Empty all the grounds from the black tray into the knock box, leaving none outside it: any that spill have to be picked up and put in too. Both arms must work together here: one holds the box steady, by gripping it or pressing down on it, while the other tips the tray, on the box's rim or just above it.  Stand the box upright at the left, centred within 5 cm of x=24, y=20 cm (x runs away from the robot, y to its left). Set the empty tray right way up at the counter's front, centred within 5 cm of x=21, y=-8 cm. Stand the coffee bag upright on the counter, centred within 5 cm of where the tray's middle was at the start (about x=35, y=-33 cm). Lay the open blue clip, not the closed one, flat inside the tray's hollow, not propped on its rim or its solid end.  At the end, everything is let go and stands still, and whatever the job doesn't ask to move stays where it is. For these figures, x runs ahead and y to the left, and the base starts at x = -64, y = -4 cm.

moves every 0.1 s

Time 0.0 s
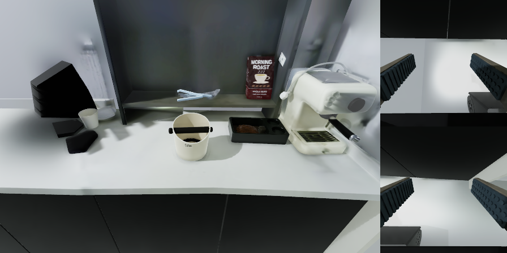C533 R606703312502584554600498499076e613636205 L390722298500585552600501497076e383635195 E500533

R502499500500500501460 L497499500501501500470 B500500498
R505498499500499502460 L493497499503501500470
R511493498501499504464e531493496 L487494497506503499477
R515489497502499506483e542489495 L483491496507505498495
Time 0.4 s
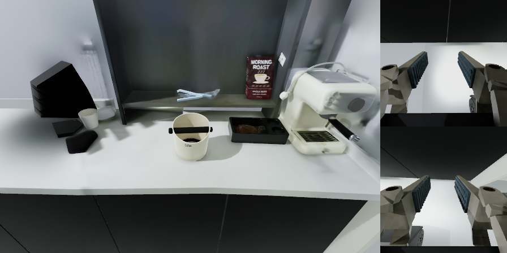C533 R609701312497584555600503500034e621634204 L387720298504582558600500494046e377632191 E500533

R520484495502497507500 L481484493509507498500
R521478494502497509500 L481478492511508497500
R522471491502498510500 L482472489510509494500
R521466489502498511500e557466486 L484465487510510493500
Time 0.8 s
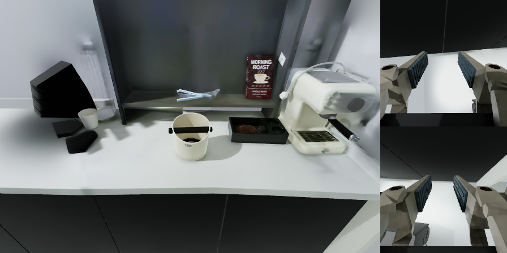C533 R616690308482580557598519504032e638626198 L379708295518570569598494481046e359622183 E500533

R520461486501499511500e561457486 L487460486509510492500
R520459482500500511500 L490456486508510491500
R518456482499502512500 L493452487506511491500
R518455480497504512500e541447485 L495451487504510491500
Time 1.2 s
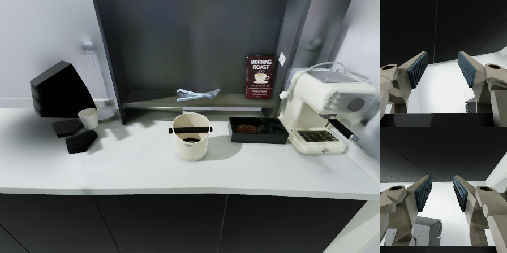C533 R624671301468576557593537502032e658608191 L376688290538558572592483465046e338603182 E500533

R516453479495506512500e539442487 L499450489502510491500
R516453478493507512500 L503450491501510490500
R513451481492508512500 L508451493499511491500
R511452482490509511500 L511452494498511492500
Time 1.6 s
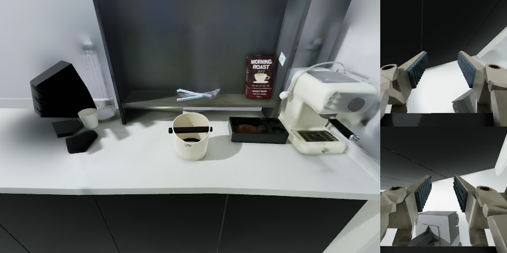C533 R629650292460575553583554487032e670586186 L377665287557550565582470452046e324582188 E500533

R507453484489510511500 L517455496496511493500e485463517
R505453486488511510500 L521458496495512495500
R501455489486511509500 L524460498495512496500
R498457492485511508500 L527463499495512497500
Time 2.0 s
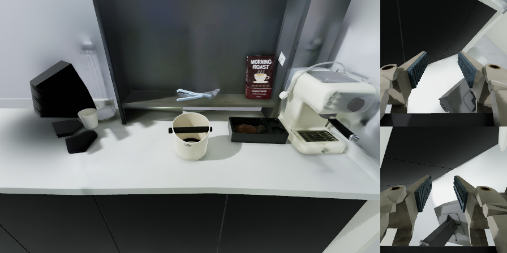C533 R630631286456578544569561461032e675567188 L387646286571549550570460441046e320569196 E500533

R494460495484512507500 L531466501496513499500
R491463497482512506500 L533469503496512500500
R488467499481512503500 L535470506498512500500
R486471502481513501500 L537471507500512501500
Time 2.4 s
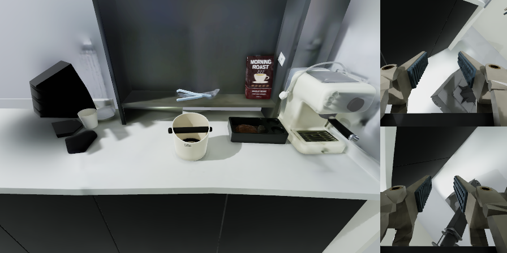C533 R625615285456584531553552433032e674534200 L402633288579551534558456431046e318566206 E500533

R481476504480513499500 L540471510503512502500
R477479506480513498500 L542470512505512501500
R474483508481513496500 L545468512507512500500
R473486510482513494500 L548467512508512500500
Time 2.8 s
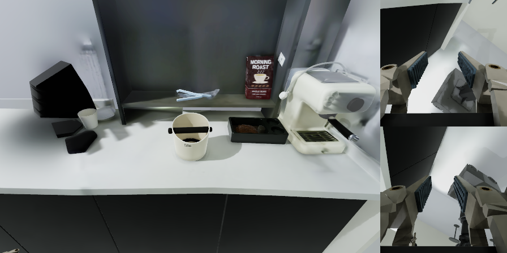C533 R614606288463592513537527411032e659509221 L421619293583550524545463419046e318569221 E500533

R471490512484514491500 L552465510510513499500
R469492514486514489500 L555463509512514499500
R468495515489514488500 L557463505513515499500
R468497517491515486500 L558462501514515498500
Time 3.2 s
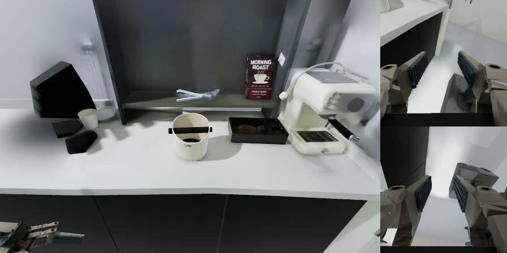C533 R601603294480598500516504401032e636496240 L445604295588545514526478406046e323569244 E500533

R468499517495513486500 L555464496514514498500
R468500516498511487500 L552467492513514499500
R473500512499510489500 L544473489511512499500
R475501510501508490500 L537478488509510499500
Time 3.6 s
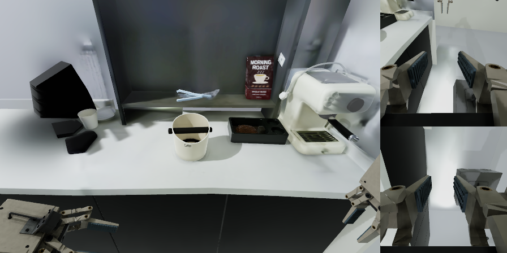C533 R589603301498600499498499400032e613492250 L465591292591541505507495400046e333565262 E500533

R482501507501505494500e478502509 L524486491506507499500
R489501504501502497500e493503507 L514491494504504500500e510502512
R494501502 L507496497e505504506
L502499499
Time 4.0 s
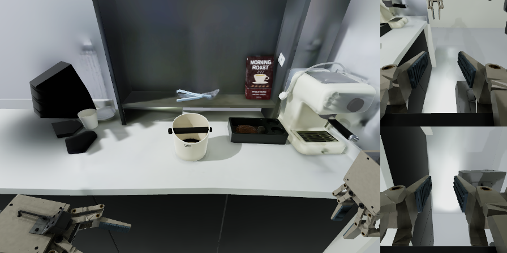C533 R585603302503600500495500400032e607493253 L471587289591540502502501400046e337564267 E500533

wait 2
B505501500
B510501499
B515501499
B518502500
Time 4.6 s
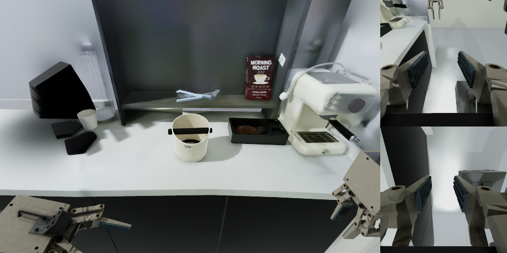C532 R586605302502600500497500400032e609495253 L472589287591540504504500400046e339565261 E500533

B520502500
B520503500
B520503499
B520503499
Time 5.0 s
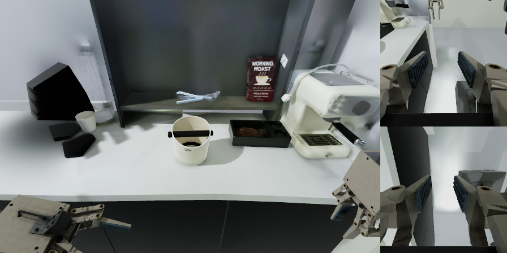C533 R585600306502600500497500400032e608490256 L471584290591540504504500400046e338561264 E500533

B520502500
B519502500
B519502499
B519503499
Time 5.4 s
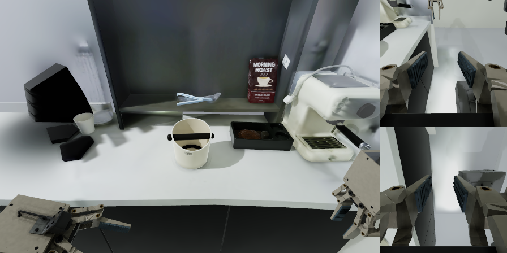C532 R583603307502600500498500400032e607493258 L470587291591540505505500400046e337564265 E500533

B520503499
B520503499
B520503499
B520503499
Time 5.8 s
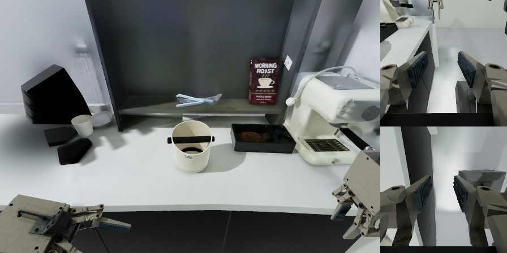C533 R587603305502600500497500400032e610492256 L473587289591540504504500400046e340563264 E500533

B520503499
B519503500
B519502500
B519502499
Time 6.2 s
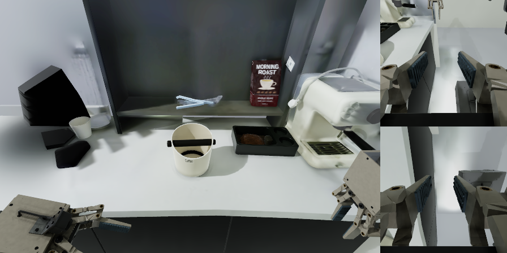C533 R587603306502600500497500400032e609492257 L473587291591540504504500400046e339563266 E500533

B520502499
B520503499
B520503499
B520503500
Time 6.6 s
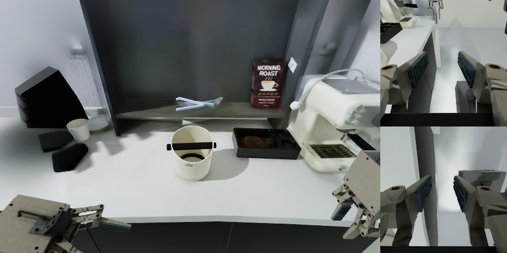C533 R586604307502600500498500400032e610493258 L473588291591540505505500400046e340564264 E500533

B520503500
B520503499
B519503499
B519503499
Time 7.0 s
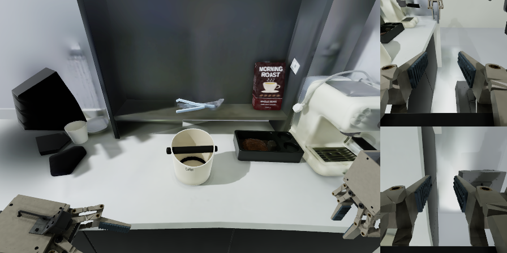C533 R583603305502600500496500400032e605493256 L469587291591540503503500400046e335564267 E500533

B519502499
B520502499
B520502500
B520503499
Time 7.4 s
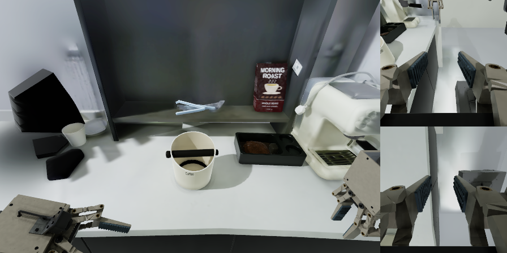C533 R585603306502600500497500400032e608492256 L472587290591540504504501400046e339563265 E500533

B520503499
B520503499
B520503500
B519503500
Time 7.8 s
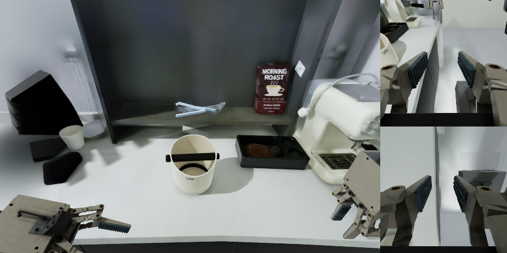C532 R585601302502600500497500400032e608491252 L472585287591540504504501400046e338562262 E500533

B519503499
B519503499
B520503499
B520502499
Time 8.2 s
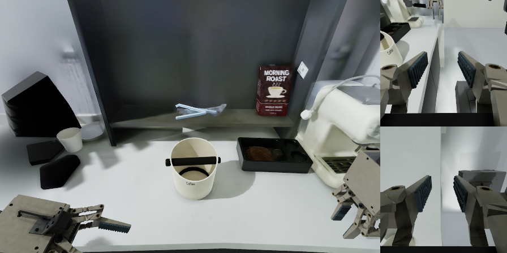C533 R584605304502600500497500400032e607494255 L470589289591540504504501400046e337565264 E500533

B520502499
B520502499
B519503499
B519503499
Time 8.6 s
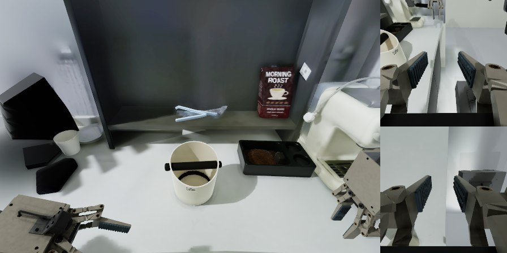C533 R584603307502600500497500400032e607492257 L470587292591540503503501400046e337563267 E500533

B519503500
B520503500
B520503499
B520503499
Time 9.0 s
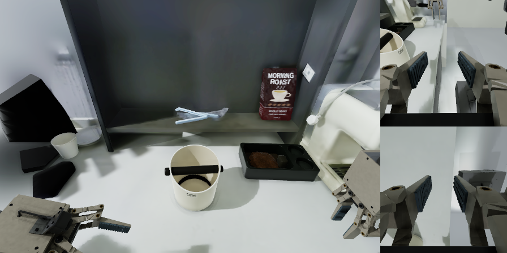C533 R588609307502600500498500400032e611498257 L474593290591540505505501400046e341569264 E500533

B520503499
B520502499
B520502500
B520502500
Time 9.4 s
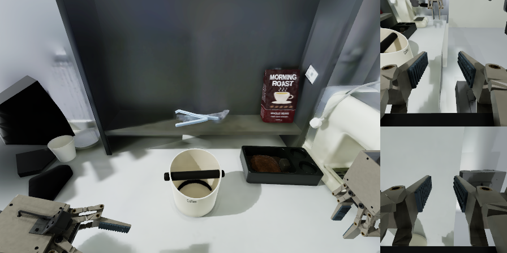C533 R586603306502600500497500400032e609493256 L472587290591540504504501400046e339563265 E500533

B519503499
B519503499
B519503499
B519503499
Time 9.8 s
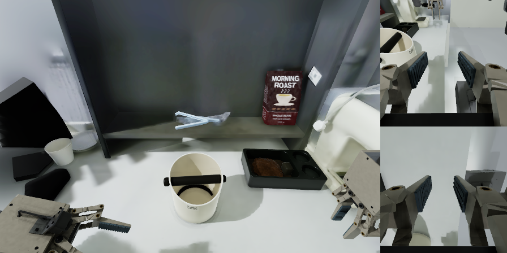C533 R585604308502600500497500400032e608493258 L471588292591540504504501400046e338564267 E500533

B520503499
B520503500
B520503500
B520503499
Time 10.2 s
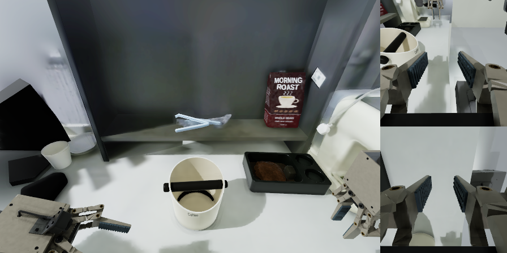C533 R584604306502600500497500400032e607494257 L470588290591540504504501400046e337565265 E500533

B520502499
B519502499
B519502499
B519503499
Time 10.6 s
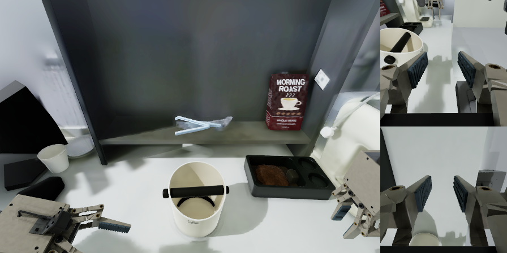C532 R586603305502600500497500400032e609492255 L472587290591540504504501400046e339563265 E500533

B520503499
B520503500
B520503500
B520503499
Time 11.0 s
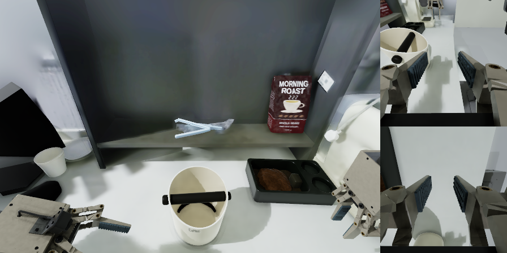C533 R586599304502600500497500400032e609489255 L473583289591540504504501400046e339560264 E500533

B520503499
B519503499
B519502500
B519502499
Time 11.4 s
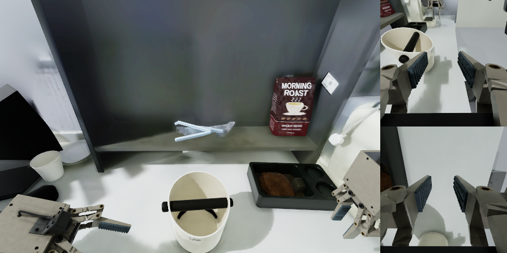C533 R585603306502600500497500400032e608492257 L471587291591540504504501400046e338563265 E500533

B520502499
B520503499
B520503499
B520503500
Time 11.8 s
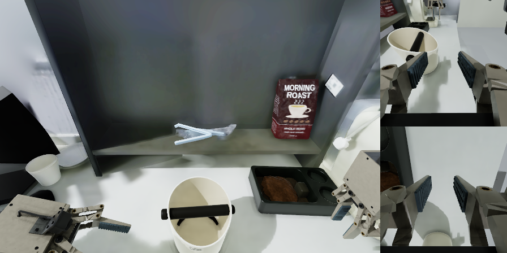C533 R588602300502600500497500400032e611492251 L474586286591540503503501400046e341562261 E500533

B520503499
B520503499
B519503499
B519503499
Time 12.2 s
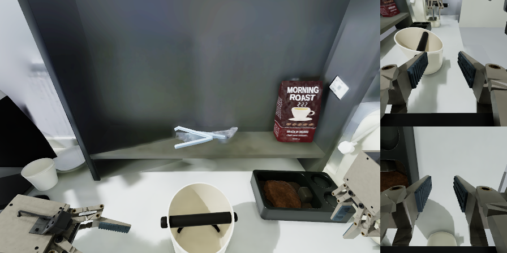C533 R590604308502600500497500400032e613493259 L476588293591540504504501400046e343564267 E500533

B519502500
B519502500
B520502499
B520503499
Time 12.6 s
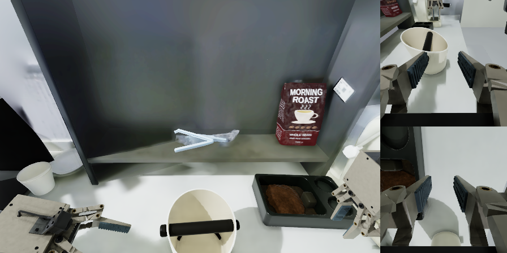C533 R586603304502600500497500400032e609493255 L472587289591540504504501400046e339564264 E500533

B520503499
B520503499
B520503499
B520503499
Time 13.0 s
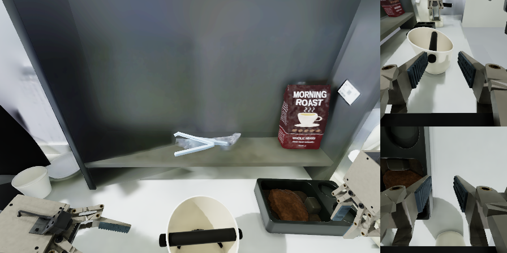C533 R587599302502600500497500400032e610489252 L473583286591540504504501400046e340560261 E500533

B515502500
B510502500
B505501500
hold
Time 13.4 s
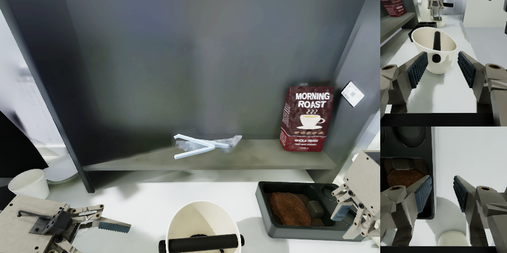C533 R588603307502600500498500400032e611493258 L474587292591540504504501400046e341564266 E499535

hold
hold
E440607
E440607
E476564
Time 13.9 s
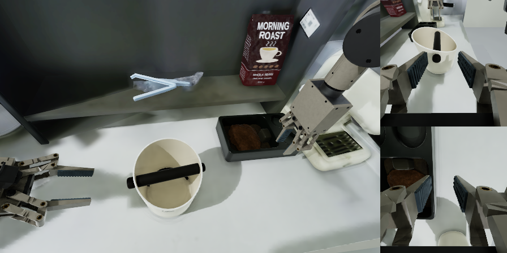C550 R572599318502600501517500401032e604488274 L463583281589540522523501403046e337559230 E488551

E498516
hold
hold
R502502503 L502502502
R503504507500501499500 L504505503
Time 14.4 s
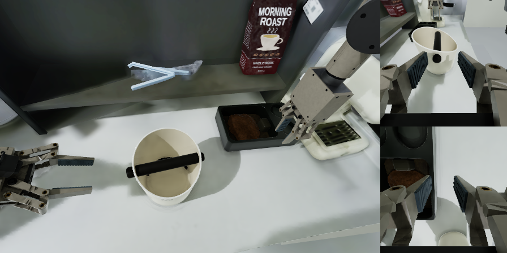C553 R572598319503600501517500401032e604488275 L463583281589540522524501403046e338559230 E488554

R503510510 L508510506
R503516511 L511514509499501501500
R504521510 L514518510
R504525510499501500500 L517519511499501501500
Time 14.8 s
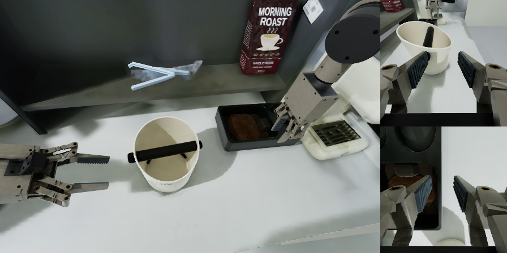C553 R573606324503600501516500401032e602492280 L469589285589541521523500403046e342561236 E488554

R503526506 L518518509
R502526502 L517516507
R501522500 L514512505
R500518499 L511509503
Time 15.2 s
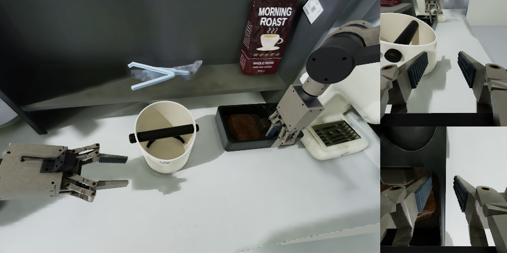C553 R573616325503600500515500401032e600496285 L475595288588542520523500403046e347563242 E488554

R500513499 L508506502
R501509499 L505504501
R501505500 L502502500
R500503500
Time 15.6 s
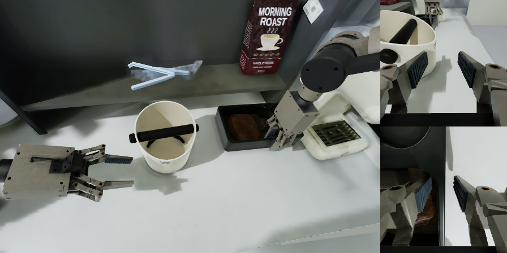C553 R574619325503600500515499401032e599497287 L477596289588542520523500403046e348564243 E488554

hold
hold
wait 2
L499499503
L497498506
